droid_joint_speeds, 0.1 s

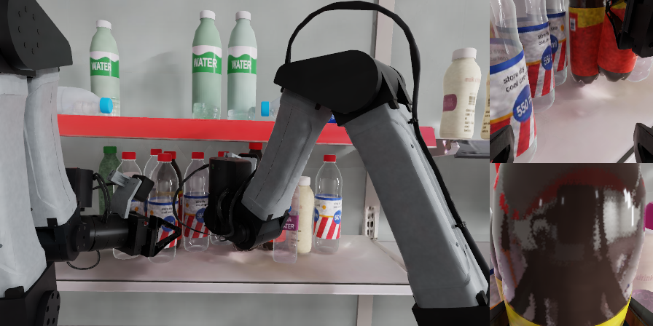R joints 48 116 50 67 65 -2, 407 -11 155, 95 -30 1, -30 -95 2, 63. L joints 12 84 8 60 48 10, 310 169 106, 79 -59 -17, -60 -80 2, 82. Camera -252 -1 297, 99 1 -10, 2 -100 2

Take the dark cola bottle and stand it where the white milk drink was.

[0.03, 0.17, -0.13, 0.31, -0.03, 0.04, 0.77, 0.00, 0.01, 0.01, 0.00, 0.00, 0.00, 0.17]
